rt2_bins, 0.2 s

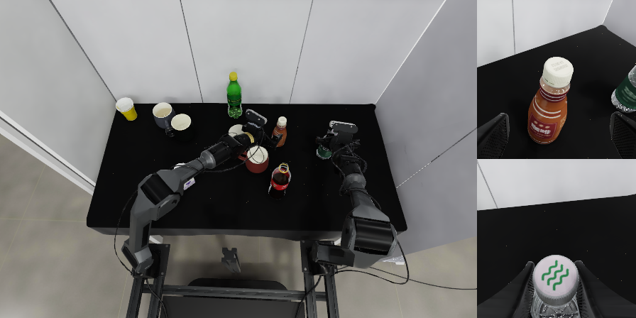R 409 -373 161, 85 -12 -52, -15 -99 -2, 29. L 421 -138 167, 58 -65 -49, -67 -73 17, 81. Camera -120 -35 977, 47 2 -88, -1 -100 -2

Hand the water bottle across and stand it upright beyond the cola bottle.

0 128 128 128 128 128 128 255 128 127 124 134 122 123 49
